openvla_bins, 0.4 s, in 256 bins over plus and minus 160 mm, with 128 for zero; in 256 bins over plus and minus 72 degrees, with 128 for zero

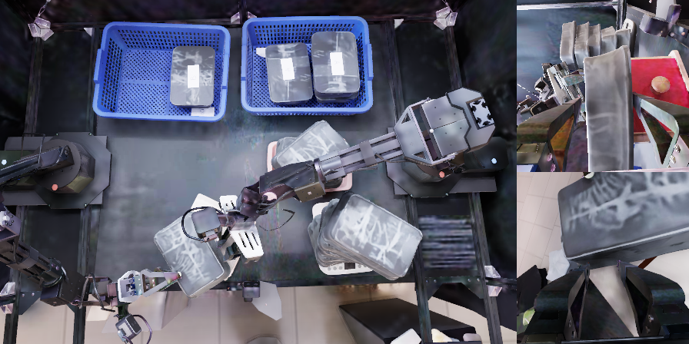R -79 177 790, -47 66 59, -38 -75 54, 30. L -177 229 791, 99 -13 4, -1 20 98, 59. Camera 952, 1 -20 -98

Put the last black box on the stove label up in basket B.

128 128 128 128 128 128 128 128 127 128 128 129 128 74
